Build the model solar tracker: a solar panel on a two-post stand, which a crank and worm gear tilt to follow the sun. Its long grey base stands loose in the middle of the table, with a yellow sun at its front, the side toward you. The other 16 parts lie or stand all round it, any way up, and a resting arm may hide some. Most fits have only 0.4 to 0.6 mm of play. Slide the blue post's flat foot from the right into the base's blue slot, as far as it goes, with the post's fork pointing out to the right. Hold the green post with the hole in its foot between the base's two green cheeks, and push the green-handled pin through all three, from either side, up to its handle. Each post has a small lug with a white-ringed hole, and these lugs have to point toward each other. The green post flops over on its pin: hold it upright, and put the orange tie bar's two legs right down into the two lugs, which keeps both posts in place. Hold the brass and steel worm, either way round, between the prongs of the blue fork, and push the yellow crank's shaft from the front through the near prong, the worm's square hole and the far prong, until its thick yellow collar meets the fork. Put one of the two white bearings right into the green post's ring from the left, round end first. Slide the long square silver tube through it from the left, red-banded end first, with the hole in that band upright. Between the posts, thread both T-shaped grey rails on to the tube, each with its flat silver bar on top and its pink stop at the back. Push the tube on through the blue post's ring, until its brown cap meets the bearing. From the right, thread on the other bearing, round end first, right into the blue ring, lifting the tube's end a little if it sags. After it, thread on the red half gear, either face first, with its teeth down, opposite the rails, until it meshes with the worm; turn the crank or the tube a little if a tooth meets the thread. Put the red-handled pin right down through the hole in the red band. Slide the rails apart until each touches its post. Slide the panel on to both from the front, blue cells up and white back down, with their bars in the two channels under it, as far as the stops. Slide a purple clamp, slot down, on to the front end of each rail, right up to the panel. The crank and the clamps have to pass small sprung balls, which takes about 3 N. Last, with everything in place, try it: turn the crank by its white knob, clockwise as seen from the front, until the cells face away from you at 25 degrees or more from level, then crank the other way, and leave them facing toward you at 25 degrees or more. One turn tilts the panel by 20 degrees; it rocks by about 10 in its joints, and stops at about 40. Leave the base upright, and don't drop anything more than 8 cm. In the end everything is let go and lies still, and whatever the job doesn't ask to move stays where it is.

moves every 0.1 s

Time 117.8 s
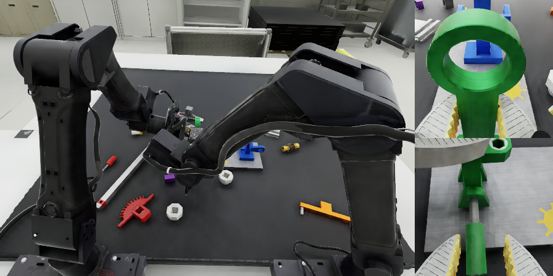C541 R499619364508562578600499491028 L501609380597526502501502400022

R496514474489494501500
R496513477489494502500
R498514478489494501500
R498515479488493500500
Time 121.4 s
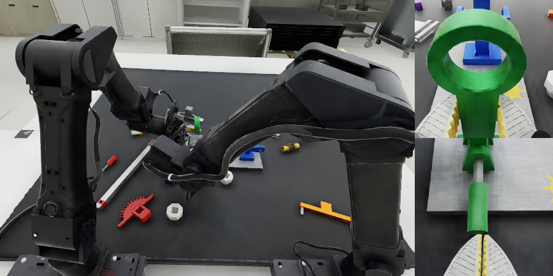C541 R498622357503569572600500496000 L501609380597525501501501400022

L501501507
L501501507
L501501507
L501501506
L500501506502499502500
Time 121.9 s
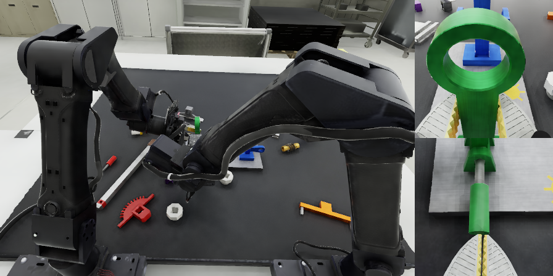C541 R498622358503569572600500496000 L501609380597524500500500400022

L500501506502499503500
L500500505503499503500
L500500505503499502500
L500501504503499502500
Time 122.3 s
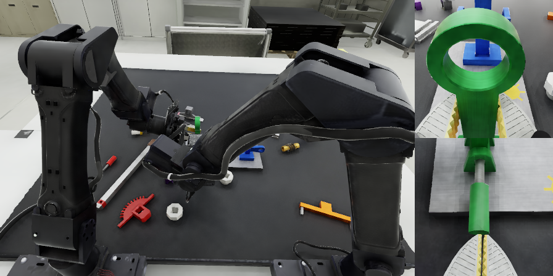C541 R498622358503569572600500496000 L501609380597524500501499400022

L500501504503499502500
L500501503503499502500
L500501503503499502500
L499500503503499502500
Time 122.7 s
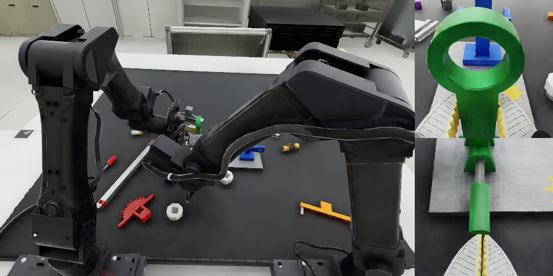C541 R498622358503569572600500496000 L501609380597525500501498400022

L499500503
L498500501
L498500499
L498500499
L498500499
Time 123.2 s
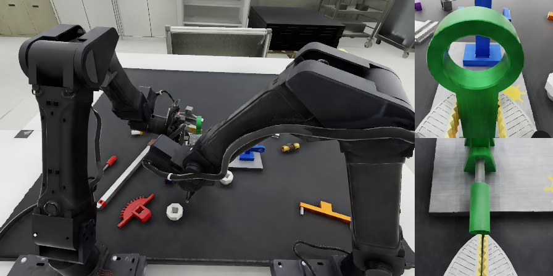C541 R498622358503569572600500496000 L501609380597524500500499400022

L498500499
L498500499
L498500499
L498500499
L498500499
L498500499
L498500497
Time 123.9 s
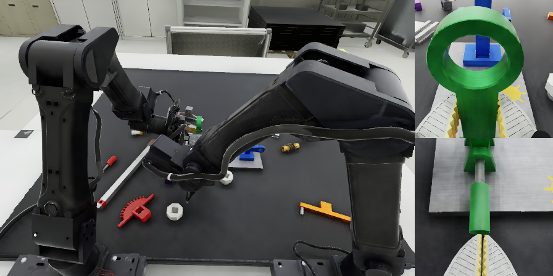C541 R498622358503569572600500496000 L501609380597524500500499400022

L498500494
L497500495
L498500495
L498500496
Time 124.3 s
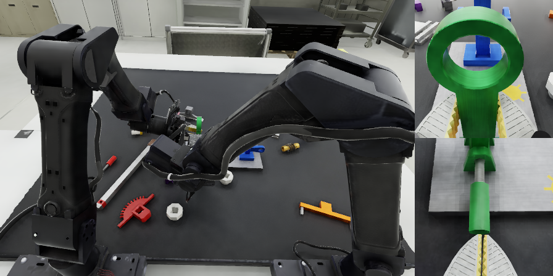C541 R498622358503569572600500496000 L501609380597525501501501400022

L498500495
L497500496
L498500495
L498500496
L498500496
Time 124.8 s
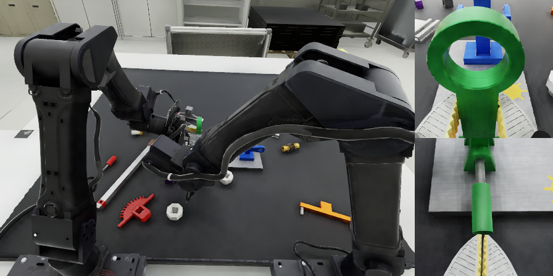C541 R498622358503569572600500496000 L501609380596527502501502400022

L499501497
L499501497
L499501497
L499501497
L499500497
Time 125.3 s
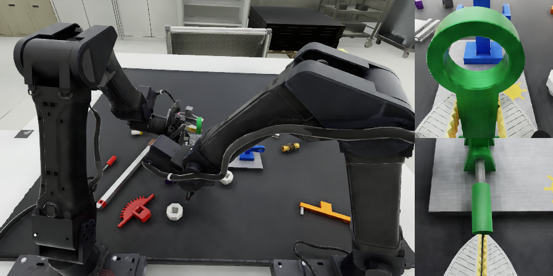C541 R498622358503569572600500496000 L501609380596527502501503400022

L499500498
L500500500
L500500502
L500500502
L500500502
L500500502
L500500502
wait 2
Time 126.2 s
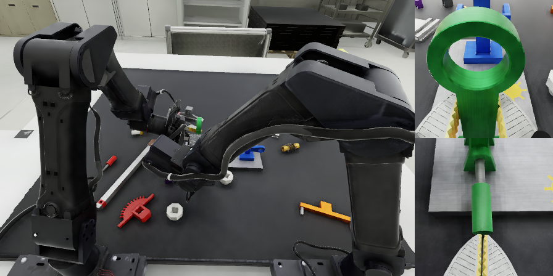C541 R498622358503569572600500496000 L501609380596527502501503400022

hold
hold
hold
hold
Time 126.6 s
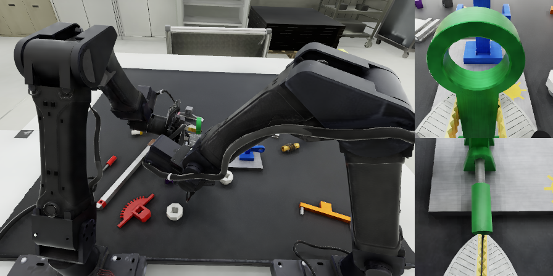C541 R498622358503569572600500496000 L501609380596527502501502400022

hold
hold
hold
hold
R501502500503500500500
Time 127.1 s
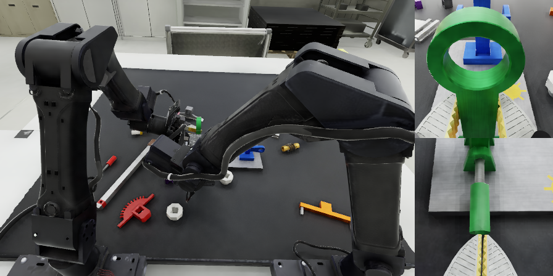C541 R498622358503569572600500496000 L501609380596526501501502400022

R501504499506500500500
R502505498509500500500
R508508496509501497500
R512509496510501496500
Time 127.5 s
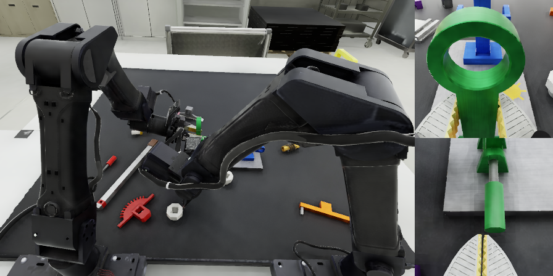C541 R495623357500564577600503498000 L501609380596526501501501400022

R512508498510501496500
R512507499511502496500
R512507501511502496500
R512507501510501496500
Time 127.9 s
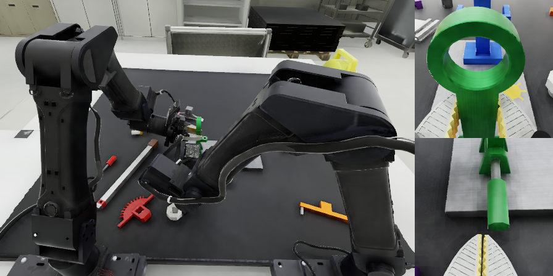C541 R495624357499555583600505497000 L501609380596526501501501400022

R513506501510501495500
R513505500507501494500
R513504499504501494500
R512503499502501496500
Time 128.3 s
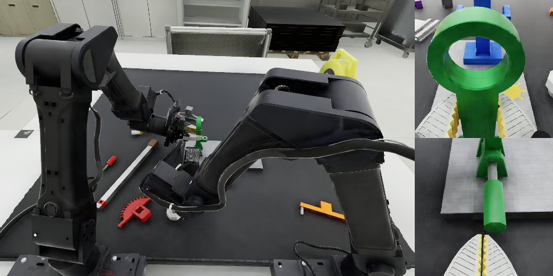C541 R495625358501550587600504497000 L501609380596526501501501400022

R511503499502500496500
R510503499501500497500
R510503499501500497500
R507501499
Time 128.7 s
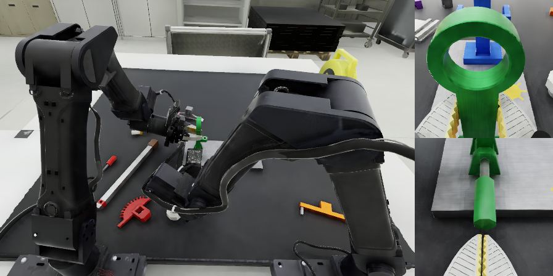C541 R497626357502550587600502497000 L501609380596526501501501400022

R504500500
hold
hold
hold
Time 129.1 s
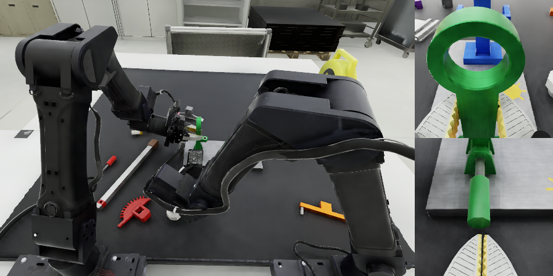C541 R498626357502549587600501497000 L501609380596526501501501400022

hold
R500499503
R500499506
R501499509
R501500510
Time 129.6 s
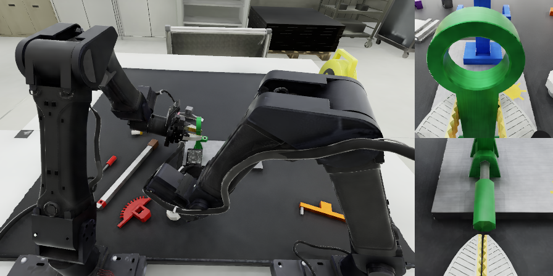C541 R497625358501548588600502498000 L501609380596526501501501400022

R503501512
R503502510
R502502510498501499500
R502502512
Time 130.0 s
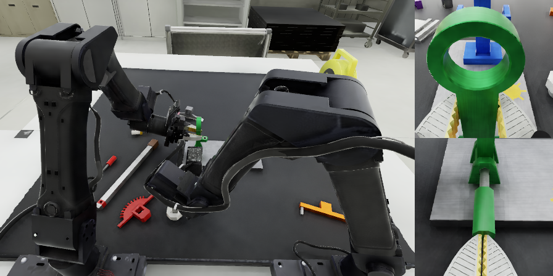C541 R497625359501548588600501499000 L501609380596526501501501400022

R502502512
R501501514
R501501516
R500500515
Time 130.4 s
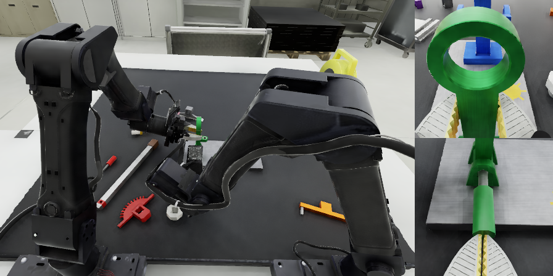C541 R498625360501548587600500499000 L501609380596526501501501400022

R500500516
R498500516
R498500516
R498500515
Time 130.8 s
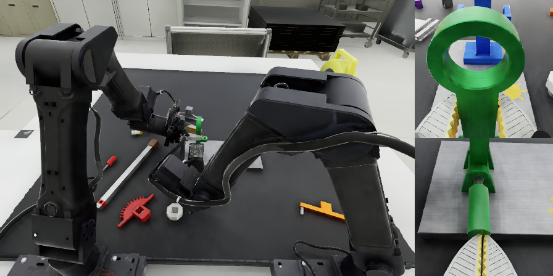C541 R499626362502549587600499498000 L501609380596526501501501400022

R496499511
R496499511500502502500
R496499511500502503500
R496499511500502503500
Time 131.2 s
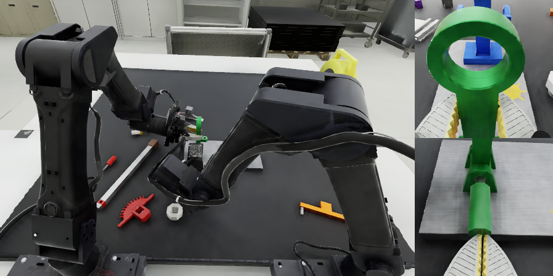C541 R498626363502549587600499498000 L501609380596526501501501400022

R497498510500502502500
R498498505
R498499501
R498499501
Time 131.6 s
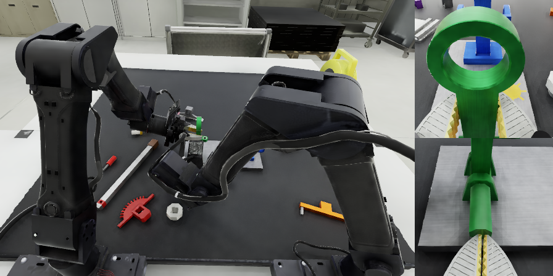C541 R498626365503549587600500497000 L501609380596526501501501400022

R499489496
R500480491499500500500
R512468488494501497514
R521455487491502498506
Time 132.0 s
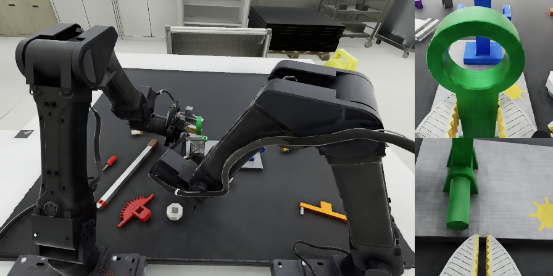C541 R502625363508553585599490497004 L501609380596526501501501400022

R525456491489504501519
R529468495487505502515
R525484496488504501509
R527492494487504500520
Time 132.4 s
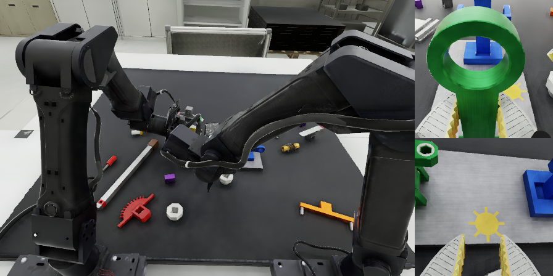C541 R515614362518564575598482492027 L501609380596526501501501400022

R531493493485504499520
R526492494487504501509
R527492493487504501511
R530495491485503500511
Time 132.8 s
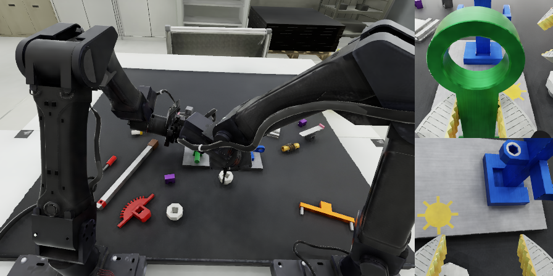C541 R527614361527573563596476488049 L501609380596526501501501400022

R527495492486503500505
R528495490486503500500
R531496488484503500500
R526495489486503501500
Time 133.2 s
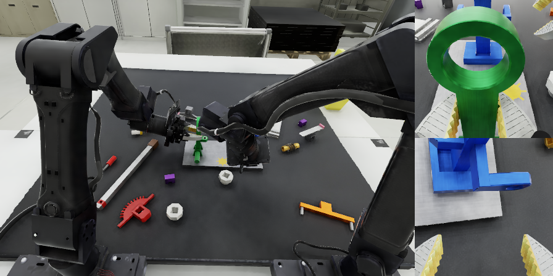C541 R539613360534581548594470485052 L501609380596526501501501400022

R527495489485503502500
R529496486484503502500
R522495488487502503500
R522494487487502504500
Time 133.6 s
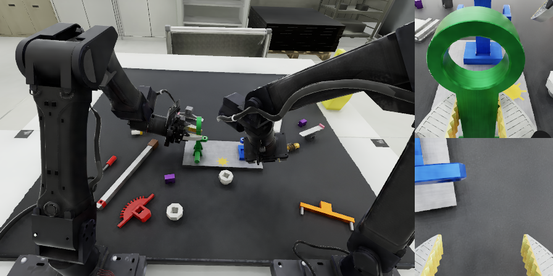C541 R550613357538587532593466483052 L501609380596526501501501400022

R526495485484503505500
R533494483482505506500
R532493482482505508500
R519494485487502508500
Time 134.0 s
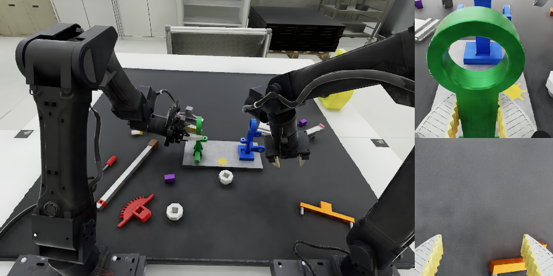C541 R562612353538591513591464481052 L501609380596526501501501400022

R518494484487503511500
R522494481485504512500
R516494484489503510500
R514495484490502513500
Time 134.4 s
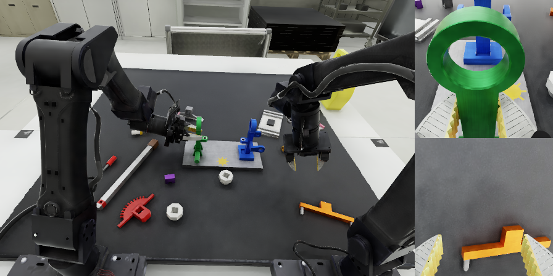C541 R573612349532595496592468477052 L501609380596526501501501400022

R518495480488504516500
R524496476488506519500
R521498476489506522500
R514504477493504522500
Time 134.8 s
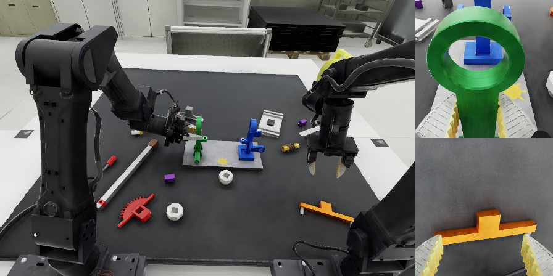C541 R584611344514597480593480468052 L501609380596526501501501400022

R507510478495502521500
R501513477496500518500
R496511480497499515500
R492511484498498511500
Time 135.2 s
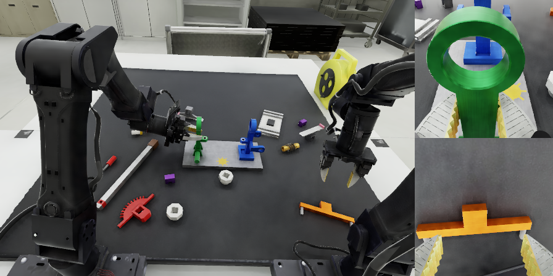C541 R589613339500597477593491464052 L501609380596526501501501400022

R490512486499498508500
R489513485498498507500
R490512484498499506500
R491512485498499505500
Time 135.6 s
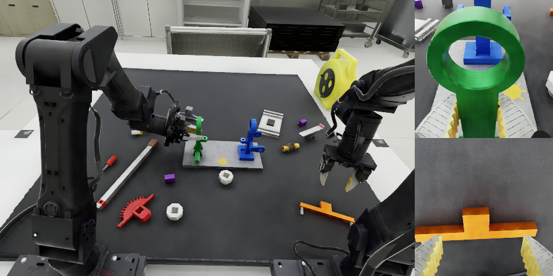C541 R589617338496597478594496465052 L501609380596526501501501400022

R491512485497499505500
R491511485497500505500
R491510486497500505500
R490508487497500505500
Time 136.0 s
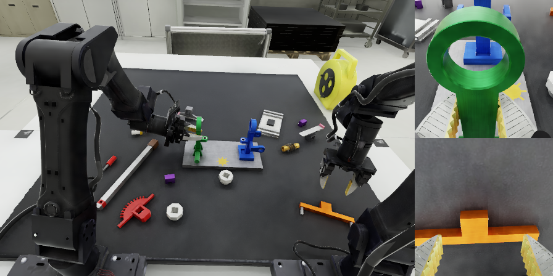C541 R589619337495597478593497465052 L501609380596526501501501400022

R490506488497499504500
R490505488497499504500
R490505488497499504500
R490505488497499504500
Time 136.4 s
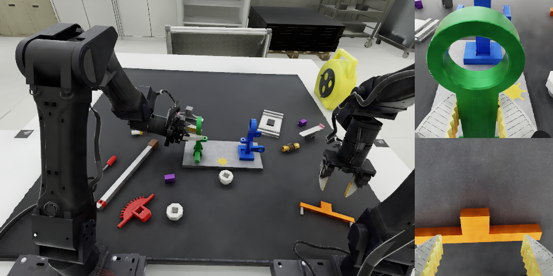C541 R588619336494597477593498465052 L501609380596526501501501400022

R492504491498499503500
R495502496
R497500498
hold
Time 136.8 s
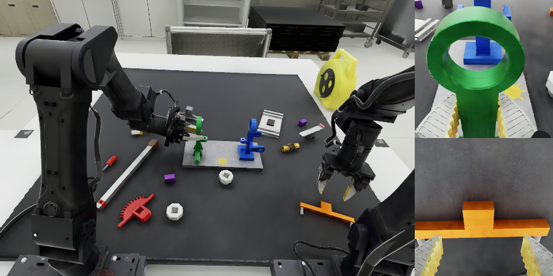C541 R587620334491596475593499465052 L501609380596526501501501400022

hold
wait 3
R498507499
R496513497
R496514496500499500500
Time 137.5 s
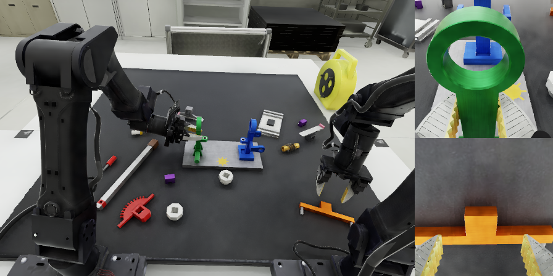C541 R586623334492597477594500466052 L501609380596526501501501400022

R497513495
R498512496
R498512495
R498511495
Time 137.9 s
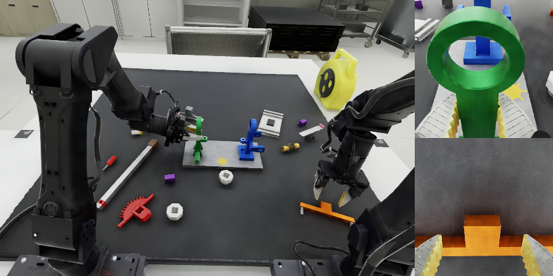C541 R586626333492597478594500466052 L501609380596526501501501400022

R498511495
R498511495
R498511495
R498508496
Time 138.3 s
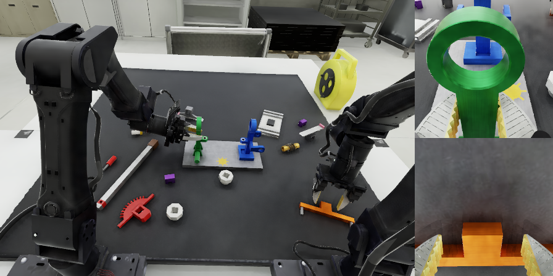C541 R586629332492597478594500466052 L501609380596526501501501400022

R498505497
R499504498
R499503498
R499503498
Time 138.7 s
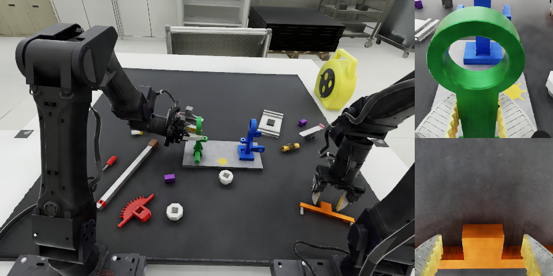C541 R585629332492597477594500466052 L501609380596526501501501400022

R499502498
R500501499
R500501499
R500501500500501500460
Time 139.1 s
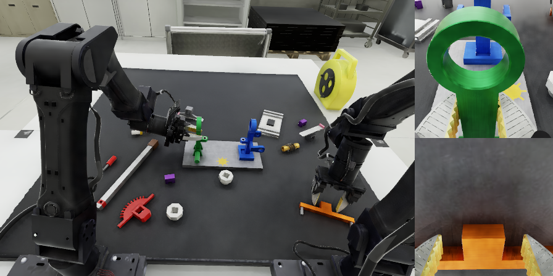C541 R585630332492597476594500466041 L501609380596526501501501400022

R500500500500501500460
R500500500500501500469
R500500500500500500476
R500500500500500500475
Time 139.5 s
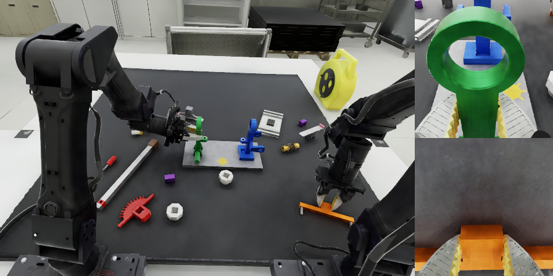C541 R585630332492597476594500466025 L501609380596526501501501400022

R500500500500500500475
R500493500
R500486501
R501476502
R502466507504499499490
R503472514507499499490
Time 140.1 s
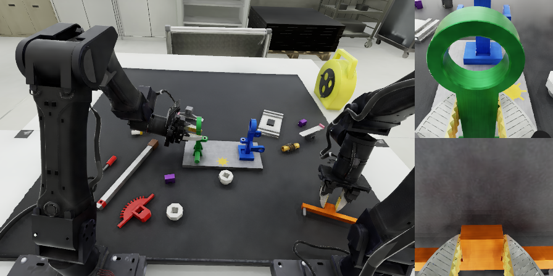C541 R585624329491596472594499466025 L501609380596526501501501400022

R503482516507499499490
R502490511504499499490
R502491509503499499490
R502492509503499499490
